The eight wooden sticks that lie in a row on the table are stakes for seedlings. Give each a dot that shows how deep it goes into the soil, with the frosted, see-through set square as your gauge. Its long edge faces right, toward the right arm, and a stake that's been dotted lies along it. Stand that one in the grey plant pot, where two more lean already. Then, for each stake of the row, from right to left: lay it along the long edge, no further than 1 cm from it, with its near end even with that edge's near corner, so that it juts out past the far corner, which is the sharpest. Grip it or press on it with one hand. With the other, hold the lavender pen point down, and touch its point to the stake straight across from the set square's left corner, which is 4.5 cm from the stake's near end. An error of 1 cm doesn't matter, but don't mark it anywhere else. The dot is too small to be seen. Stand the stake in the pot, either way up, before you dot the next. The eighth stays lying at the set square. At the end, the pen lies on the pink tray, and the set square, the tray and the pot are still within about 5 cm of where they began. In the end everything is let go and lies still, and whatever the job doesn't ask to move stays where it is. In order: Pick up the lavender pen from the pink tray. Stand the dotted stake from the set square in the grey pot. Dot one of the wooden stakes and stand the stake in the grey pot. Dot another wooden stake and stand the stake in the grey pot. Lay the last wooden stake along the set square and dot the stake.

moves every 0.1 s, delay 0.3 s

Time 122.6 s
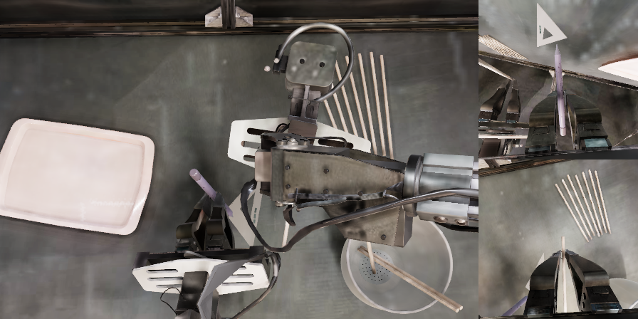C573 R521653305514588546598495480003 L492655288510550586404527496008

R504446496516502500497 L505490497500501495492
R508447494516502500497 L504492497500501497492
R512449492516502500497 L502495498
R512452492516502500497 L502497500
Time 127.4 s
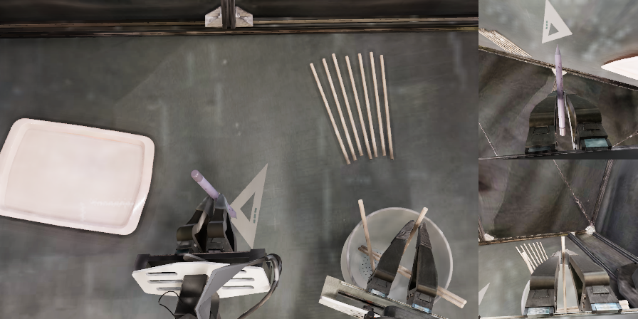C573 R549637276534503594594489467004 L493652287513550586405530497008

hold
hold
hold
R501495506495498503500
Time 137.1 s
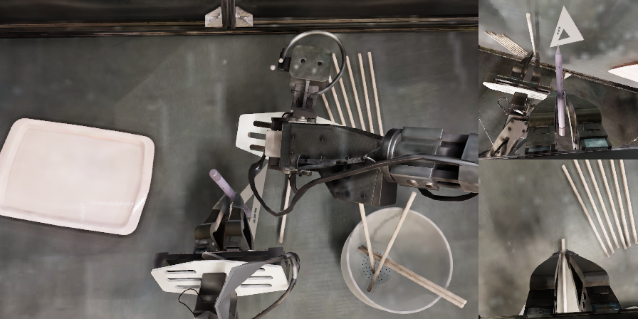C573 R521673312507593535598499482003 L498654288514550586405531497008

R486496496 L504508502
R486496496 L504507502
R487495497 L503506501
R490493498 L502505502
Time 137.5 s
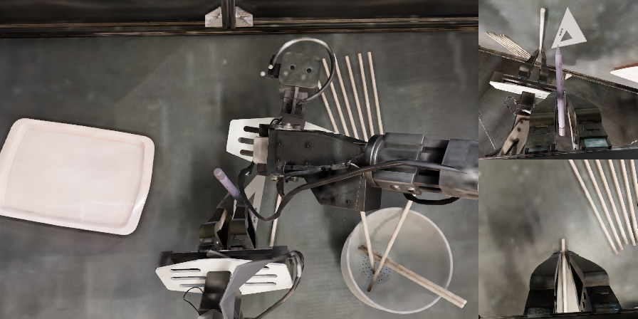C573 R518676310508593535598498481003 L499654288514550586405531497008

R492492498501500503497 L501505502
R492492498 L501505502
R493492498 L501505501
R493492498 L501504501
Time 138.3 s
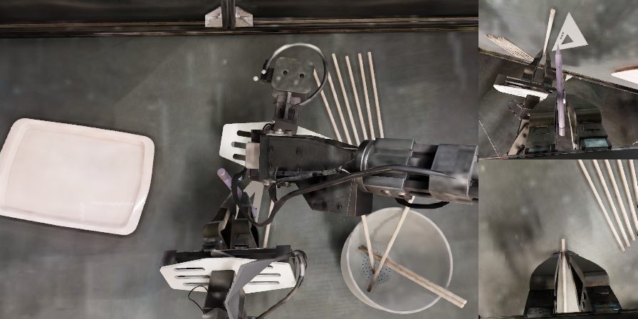C573 R516676309508593535598499481003 L500656288513550586405530497008

R498496501
R499497500
R500498501
hold
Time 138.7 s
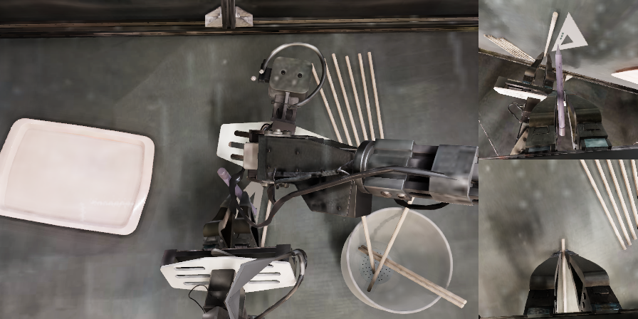C573 R515675309507593536598500481003 L500656289513550586405530497008

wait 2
R498503500
R498506500
R498506501
R499507500 L502501499
R500509500 L505503498
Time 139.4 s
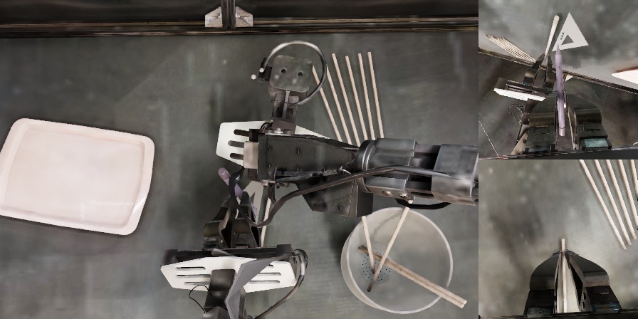C573 R514675309506593536598501481003 L500656289513550586405531497008

R501510500 L505504499
R502510499 L504505499
R502509499 L503506500
R502508499 L502505499
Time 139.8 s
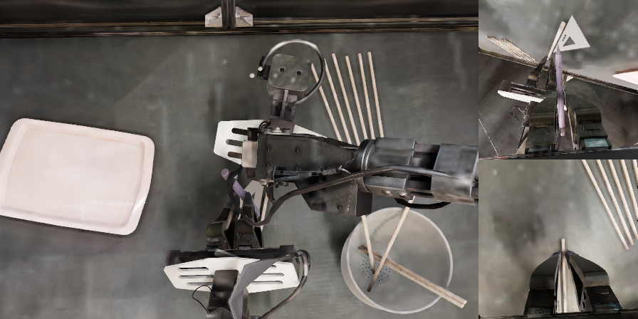C573 R513674310505593536598502481003 L501656288514550586405531497008

R502508499 L500503499
R502507499 L500502499
R502507499
R501505499
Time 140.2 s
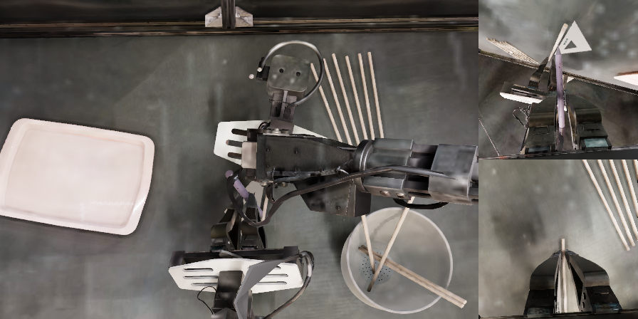C573 R513675310505593536598502481003 L502658288513549586405530497008

R501503500
hold
hold
L500500500500500499492
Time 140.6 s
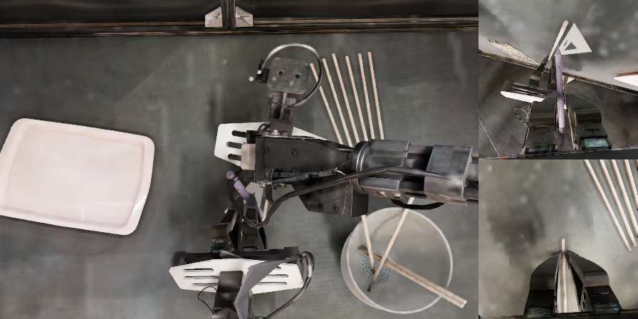C573 R514676310506593536598501481003 L502658288513549586405530498008

L500501499500499498492
L499503500
L499505500500500501492
L499503501
L499502500
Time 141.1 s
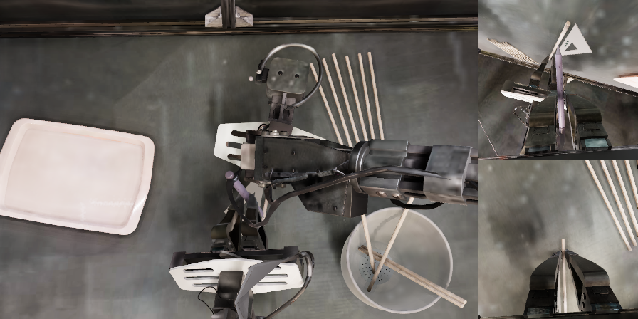C573 R514677310506593536598501481003 L502658288513550586405531497008

L499502500
L499502500
L499502500
L499502500
L499502500
L499502500
L499502500
L499502500
hold
L498501501
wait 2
L500495500500500499492
L501489500500500497492
R505490499 L495484499500500499492
R509479499 L489478500500500500492
R509465498501500500497 L486476498
R507453499 L486478497
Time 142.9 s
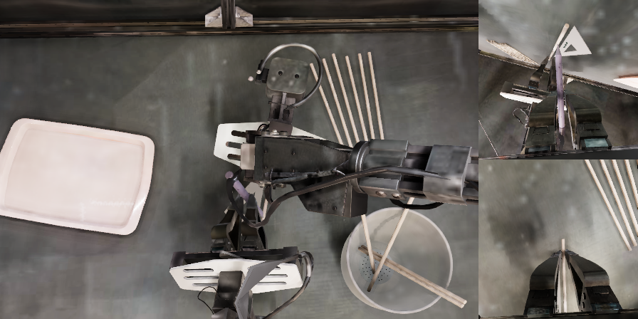C573 R514677310506593536598501481003 L502659288513549586405530497008

R506451499503501501497 L487483495
R504450497507501500497 L490485494500501497492
R503448496512501499497 L493486494500501497492
R502447495514501499497 L496488495500501497492
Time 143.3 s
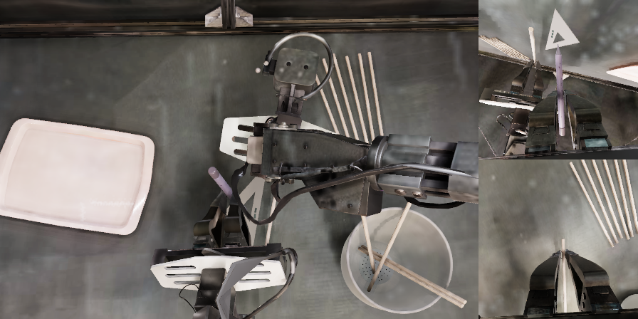C573 R517668309508593536598499480003 L496656289511550586404528497008

R502447494516501499497 L499489496500501496492
R503446495517502500497 L501489496500500496492
R504451495516502500497 L503489496500500496492
R506451494516502499497 L503489496500501496492
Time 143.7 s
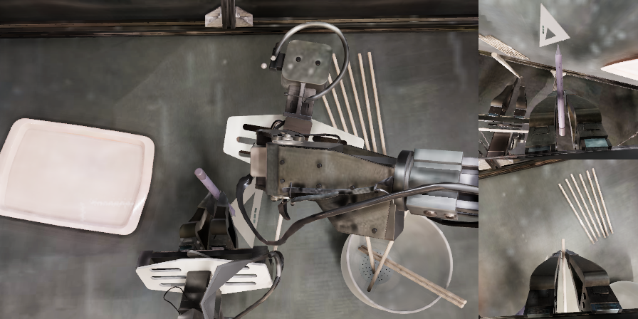C573 R519655307513588546598497479003 L493655288511550586404527497008

R509451492517502498497 L503488496500501496492
R509453493516502499497 L503489497500500497492
R513455490516502499497 L503492497
R518455488517502499497 L502494498
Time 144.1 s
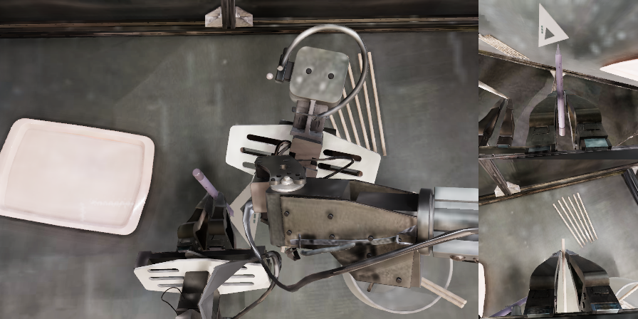C573 R521643304517579559597497477003 L493655288511550586404528497008

R519459487516502499497 L503495499
R524465485515502497497 L503497499
R528467484516502497497
R531467482516502497497
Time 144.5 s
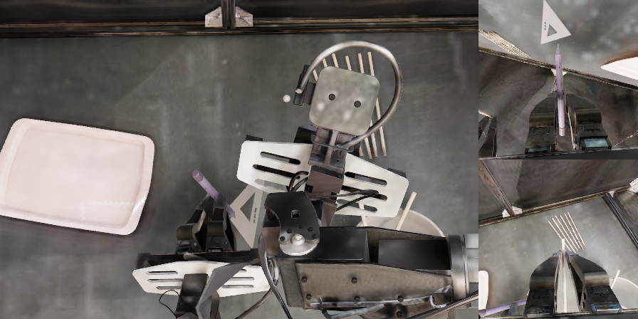C573 R526629300521564574597498474003 L493653287513550586405530497008

R532470480516502496497
R533473480516503496497
R533475480515503496497
R532486478518502496497
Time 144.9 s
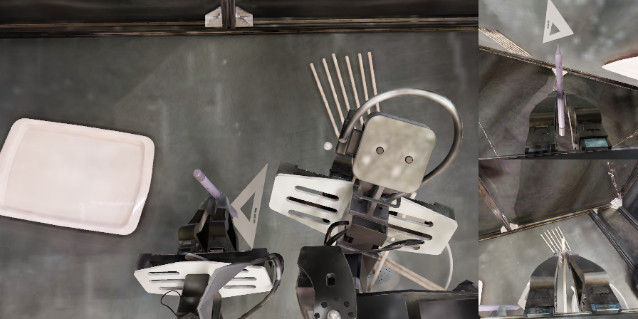C573 R534619293525550583596498472003 L493652287513549586405531497008

R532498475520502495497
R522502481515501496497
R513515487512501495497
R507527491511501495497
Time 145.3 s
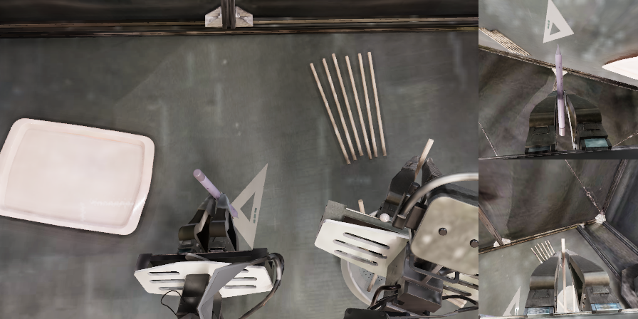C573 R545614285530532590595500468003 L493652287513550586405531497008

R505532491511501495497
R504523492508500496497
R503519494506500497497
R503518496505501497497
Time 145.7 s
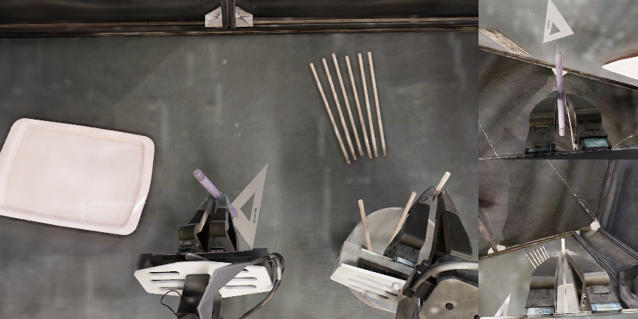C573 R549621280532517593595501467003 L493652287513550586405531497008

R503517496505501497497
R503515497504500498497
R502512498504500498497
R502509499503500498497
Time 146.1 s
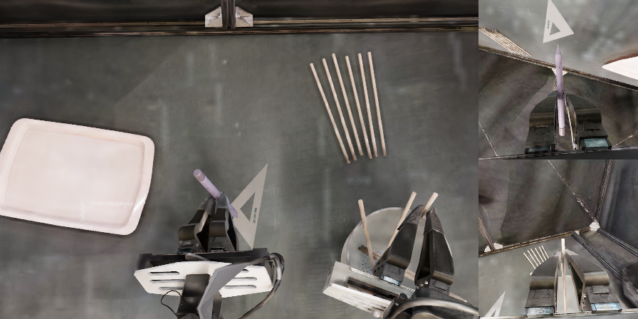C573 R548629278533510594594500467003 L493652287513550586405531497008

R503507499503500499497
R503507499
R502506499503500499497
R503506498503500498497
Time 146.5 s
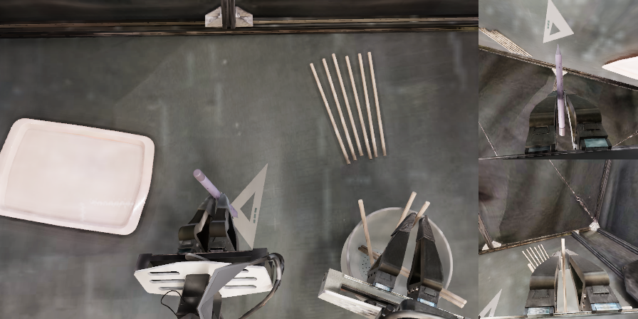C573 R548633277533507594594499467003 L493652287513550586405531497008

R503503499
R503501500
R503499500
R503498501
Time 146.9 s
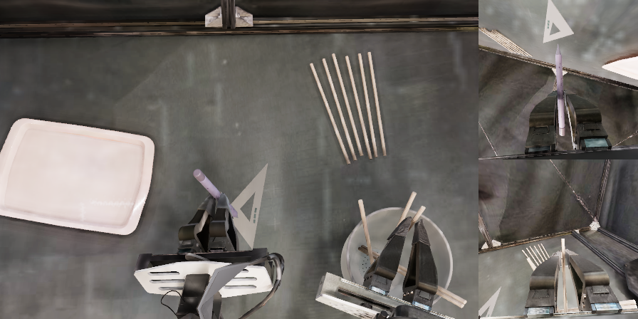C573 R548636276533505594594500467003 L493652287513550586405531497008

R503498501
R503498501
R503498501
R502498500
R501498500
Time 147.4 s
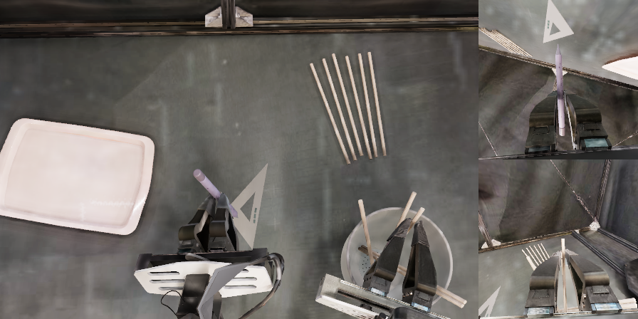C573 R548636276533504594595499467003 L493652287513550586405531497008

hold
hold
hold
R500500500500500501514
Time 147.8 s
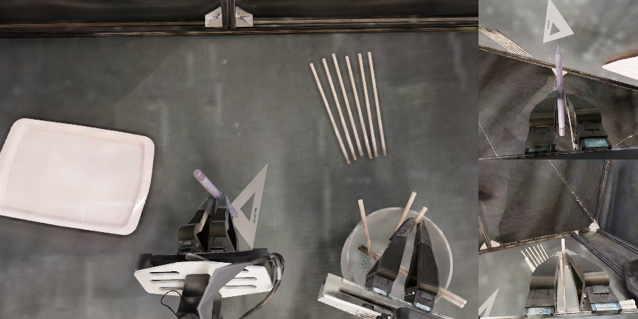C573 R549636276533503594594499467003 L493652287513550586405531497008

R500499500500500500507
hold
hold
hold
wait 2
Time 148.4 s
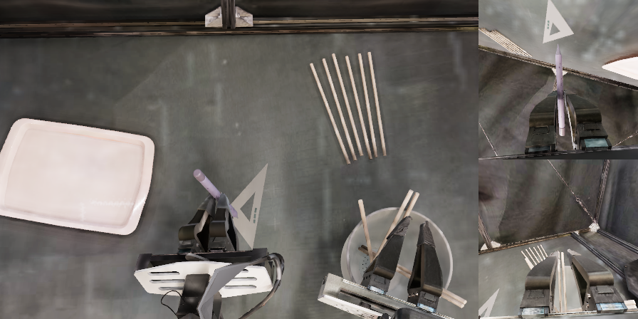C573 R549636276533503594594499467010 L493652287513550586405530497008

R501496506495498502500
R501492511491496502500
R501487519487494504500
R501486525484493505500
R502487530482492505500
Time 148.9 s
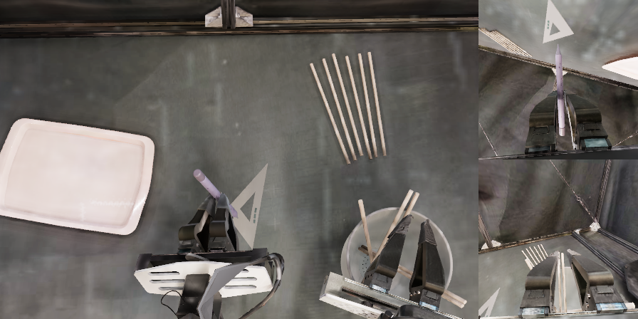C573 R549635277531506595595499469010 L493652287513550586405530497008

R502490532481492505500
R502496534481492504500
R502501535481493504500
R503509537481494503500
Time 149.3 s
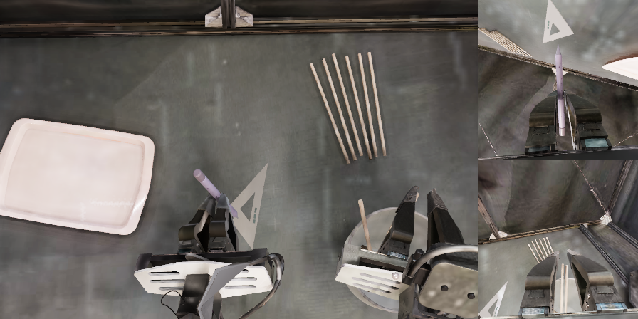C573 R549630285521527594598499479010 L493652287513550586405530497008

R503515539480494503500
R501513526487497502500
R501516525488498502500
R500521527486496501500
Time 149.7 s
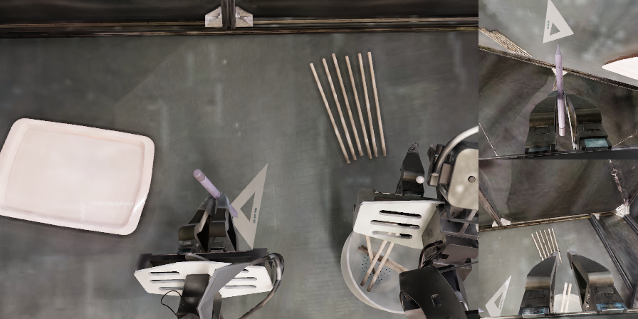C573 R550630297511550586599499489010 L493652287513550586405530497008

R502521529487497501500
R503522531486498501500
R501523531485497501500
R501520528487498502500
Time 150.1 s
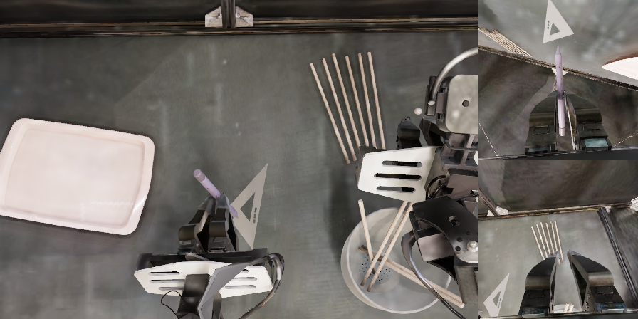C573 R551635306506563577600499493010 L493652287513550586405530497008

R500521531486498502500
R498524532484497502500
R497520531487498503500
R497521532488500504500
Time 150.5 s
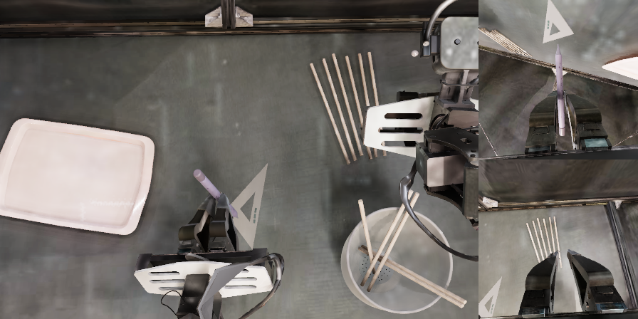C573 R553642315503575566600498498010 L493652287513550586405530497008

R495524532488499503500
R496526534487499503500
R497529533490500503500
R496531531492500503500
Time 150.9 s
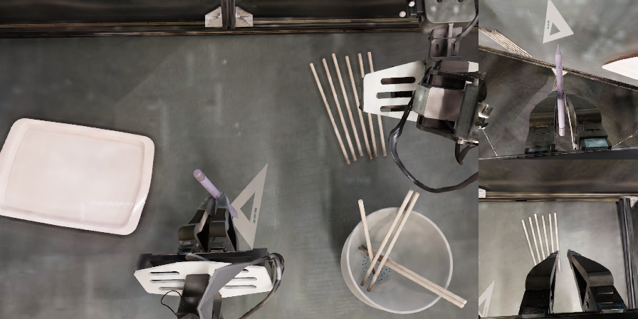C573 R554650324501585552600497503010 L493652287513550586405530497008

R494530528494500503500
R495521522496501503500
R495517519498501503500
R495516517
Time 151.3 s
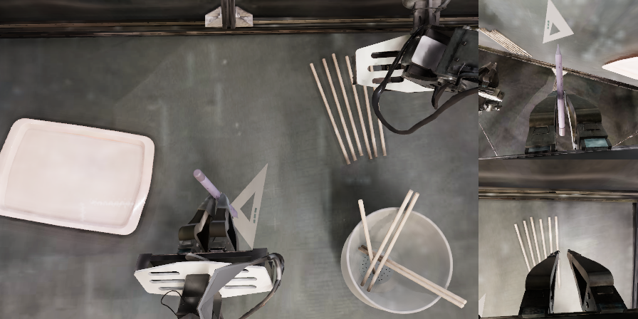C573 R554659332500591541600498505010 L493652287513550586405530497008

R495516516
R495514515
R496511514500501502500
R496509513
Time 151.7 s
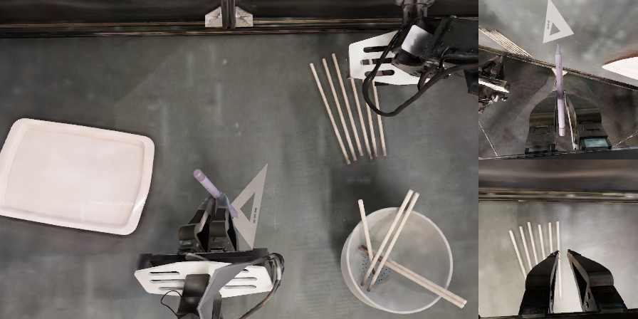C573 R554667337499593537600499506010 L493652287513550586405530497008

R497507513
R497507513
R496507513
R496506513
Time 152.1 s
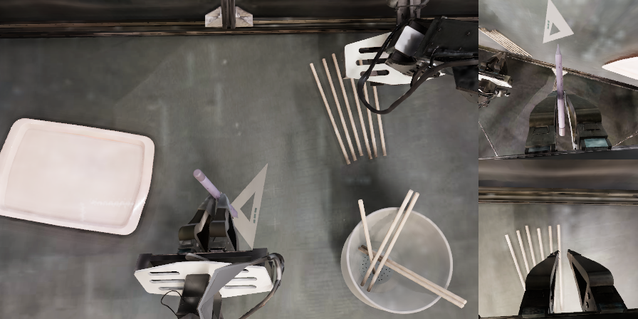C573 R553671339499593536600499505010 L493652287513550586405530497008

R496503511
R497501510
R496500509
R497500509
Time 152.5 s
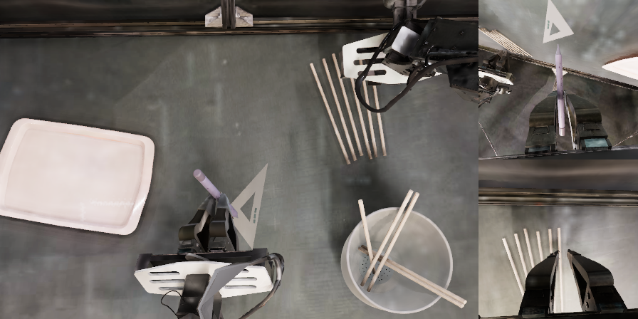C573 R553673340499593535600499506010 L493652287513550586405530497008

R497500508
R498499507
R499500504
R498500502
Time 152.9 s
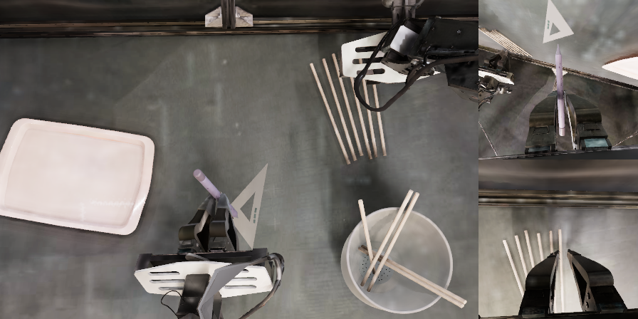C573 R553674341498593536600500506010 L493652287513550586405530497008

hold
hold
hold
hold
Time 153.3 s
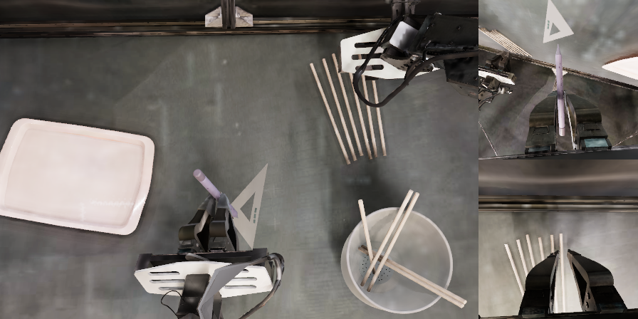C573 R552674342497593537600501505010 L493652287513550586405530497008

R500501502
R501504503
R501506502
R501508501
R501508501
R501506500
R502504499
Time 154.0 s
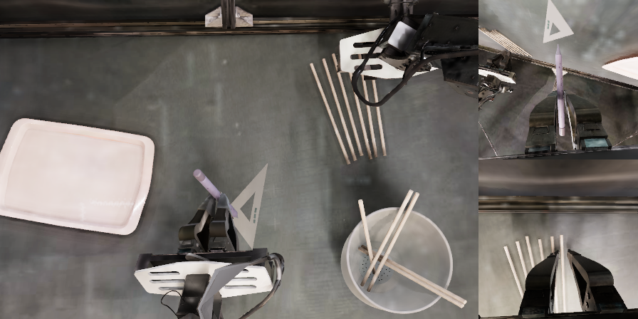C573 R552675343497593536600501505010 L493652287513550586405530497008

R501502499
R502501498
R502502499
R502502498
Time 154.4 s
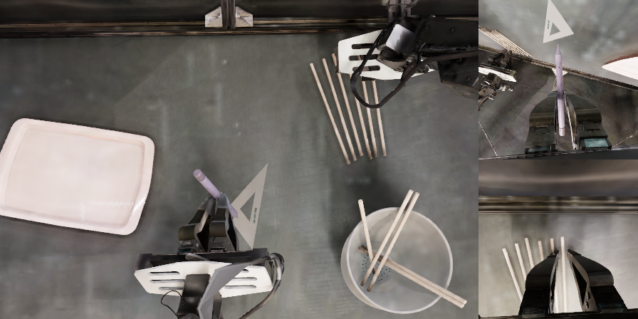C573 R552676344497593537600501505010 L493652287513550586405530497008

R502502498
R501501499
R502501499
R501501498
R502501499
R501501498
R501501498
hold
R501501498
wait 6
R501501500499500500490
R501501500499500500490
hold
hold
hold
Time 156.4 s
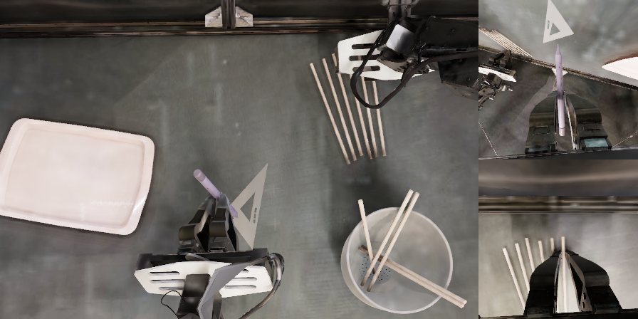C573 R552677343497593537600502505003 L494652287513550586405530497008

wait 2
R499490498
R497479497
R485478488501503500497
R471478481502504502497
R463481480503502502497
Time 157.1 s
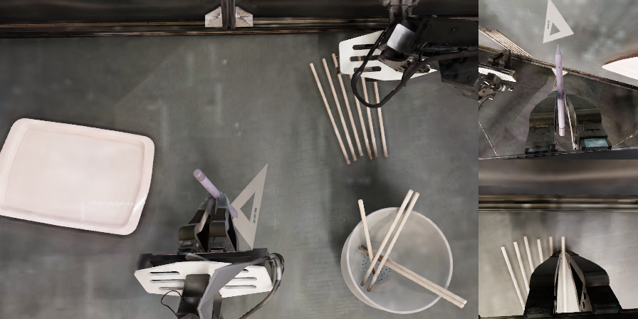C573 R553676342498594535600500504003 L494652287513550586405530497008

R460483480504502503497
R461485479504504503497
R460486478504504502497
R459488477503503502497 L502501501
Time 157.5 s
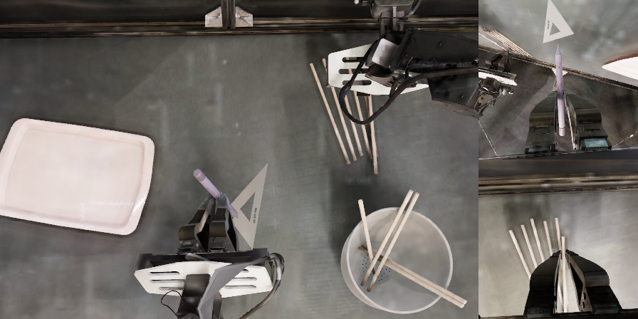C573 R549674335502594533600498499003 L494652287513550586405530497008

R459491475502503502497 L504502501
R461493476502504502497 L506502501
R460493474502504502497 L508504501
R461493475502504502497 L509504503
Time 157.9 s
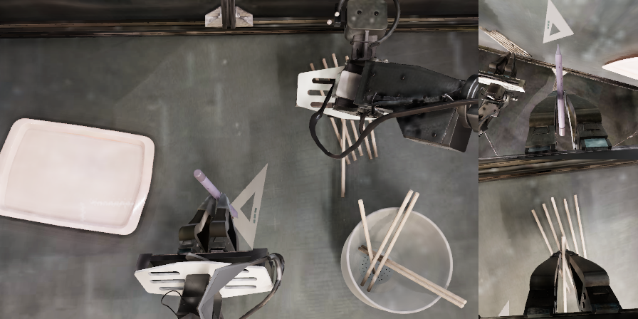C573 R538671325504594535600499491003 L494652287513550586405530497008

R463492477502503502497 L509504503
R470493482502502502497 L507502503
R474498488502501502497 L507502502
R476502492 L507502502
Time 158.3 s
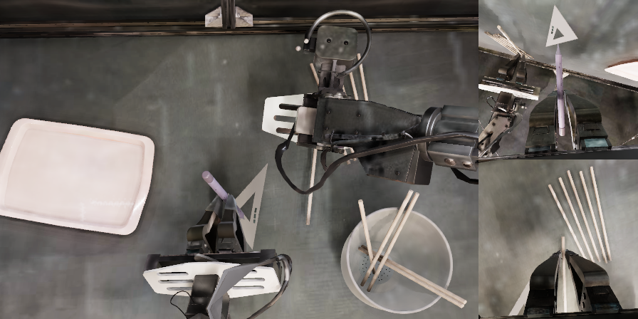C573 R528671316507594535599499485003 L496654287513550586405530497008

R477502495502500503497 L506502502
R479501495502500503497 L506502502
R481499497502500503497 L505501502
R482499497 L504501502
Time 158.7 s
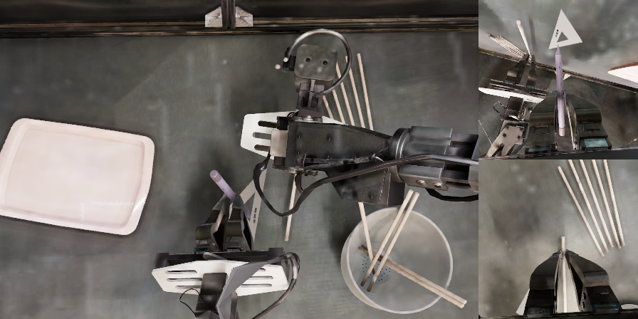C573 R522673311508593535598498482003 L498655288513550586405530497008

R482498497 L504501502
R482497497 L504500502
R482497497502500502497 L505500502
R484496497 L504499502
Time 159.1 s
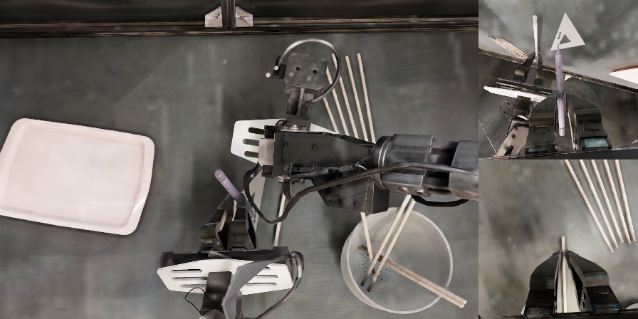C573 R519675310508593535598499481003 L499656288513550586405530497008

R487495498 L502500501
R487493500501499503497 L501500501
R488493501501499503497 L502499501
R489494501501499503497
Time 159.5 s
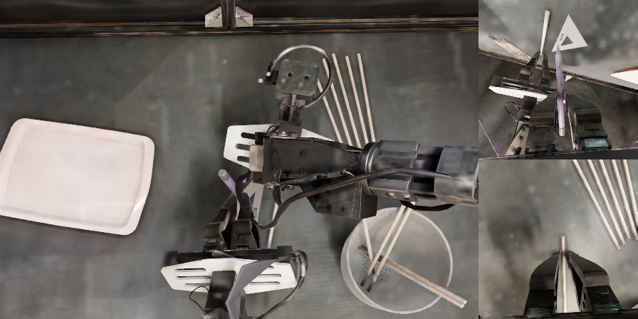C573 R517676309509593535598498480003 L500656288513550586405530497008

R492495500
R494496500 L501498501
R497498499
R499498500
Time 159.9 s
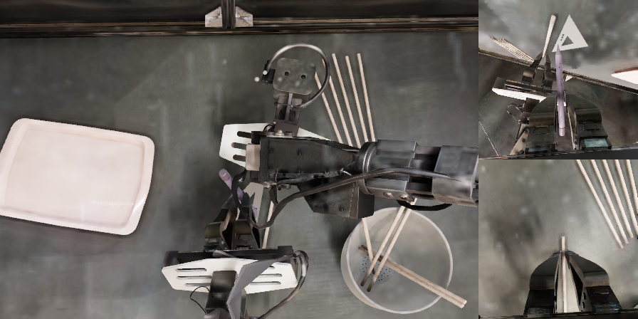C573 R516675309508593535598499480003 L500656288513550586405530497008

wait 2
R498502500
R496505501
R497505500
R499505500 L502501499
R499504500 L505504499
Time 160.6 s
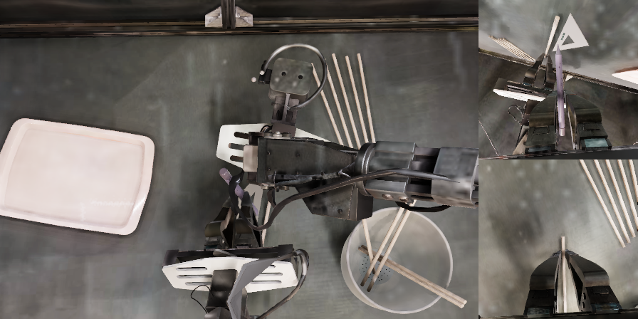C573 R514675309507593536598501481003 L501656289513550586405530497008

R499505500 L505505499
R499504500 L504507499
R499503500 L502507499
R500502500 L500506500
